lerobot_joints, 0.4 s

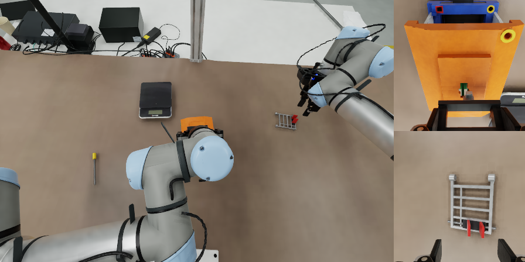R joints 68 -46 48 -96 143 -72, 661 -507 81, -37 7 -93, 92 -9 -38, 68. L joints -22 -147 -87 -84 -71 98, 491 -40 171, 52 7 -85, -13 99 0, 72. Camera 255 -28 725, 40 -1 -92, 4 -100 3
{"right_j1.pos": 67.9, "right_j2.pos": -46.1, "right_j3.pos": 48.0, "right_j4.pos": -96.4, "right_j5.pos": 142.8, "right_j6.pos": -71.8, "right_grip.pos": 77, "left_j1.pos": -22.5, "left_j2.pos": -146.8, "left_j3.pos": -87.0, "left_j4.pos": -84.2, "left_j5.pos": -70.9, "left_j6.pos": 97.7, "left_grip.pos": 83}

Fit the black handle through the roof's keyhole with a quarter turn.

{"right_j1.pos": 67.9, "right_j2.pos": -46.1, "right_j3.pos": 48.0, "right_j4.pos": -96.4, "right_j5.pos": 142.8, "right_j6.pos": -71.8, "right_grip.pos": 77, "left_j1.pos": -22.2, "left_j2.pos": -147.3, "left_j3.pos": -85.9, "left_j4.pos": -84.2, "left_j5.pos": -71.0, "left_j6.pos": 97.6, "left_grip.pos": 37}
